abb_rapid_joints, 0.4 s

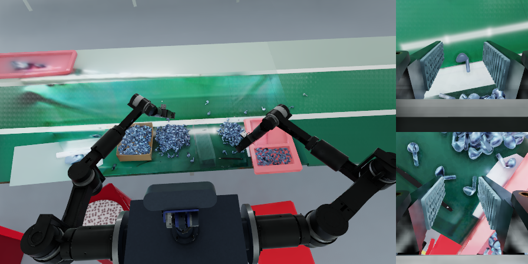R joints -2 32 -97 86 73 7, 481 -288 57, 24 14 -96, 54 -84 1, 38. L joints 4 94 -29 107 -55 153, 730 113 51, 55 -10 -83, -19 -98 -1, 45. Camera -136 -35 1152, 56 -2 -83, -6 -100 -1
T_ROB_R: MoveAbsJ [-1.9,31.7,-97.4,86.3,72.6,7.1], vmax, fine, tool0;
T_ROB_R: g_MoveTo 37.9;
T_ROB_L: MoveAbsJ [4.2,93.5,-29.0,107.1,-55.4,153.2], vmax, fine, tool0;
T_ROB_L: g_MoveTo 45.0;

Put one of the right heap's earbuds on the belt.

T_ROB_R: MoveAbsJ [-7.4,26.5,-101.1,81.8,65.3,11.2], vmax, fine, tool0;
T_ROB_R: g_MoveTo 29.9;
T_ROB_L: MoveAbsJ [6.6,101.8,-14.6,103.6,-53.6,160.0], vmax, fine, tool0;
T_ROB_L: g_MoveTo 35.4;
